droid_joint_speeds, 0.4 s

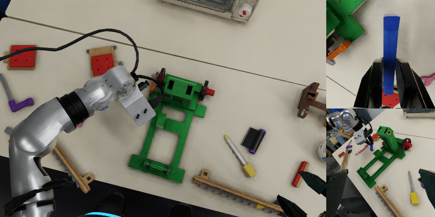R joints 21 -78 -54 9 69 49 84, 205 -273 218, 53 81 -25, 68 -58 -46, 81. L joints -98 45 -88 24 -4 1 -73, 348 94 54, 9 0 -100, -76 65 -7, 13. Camera 143 -40 808, 25 6 -97, 23 -97 0

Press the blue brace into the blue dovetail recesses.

[0.00, 0.00, 0.00, 0.00, 0.00, 0.00, 0.00, 0.00, -0.08, 0.02, -0.08, -0.26, 0.33, -0.30, 0.20, 1.00]
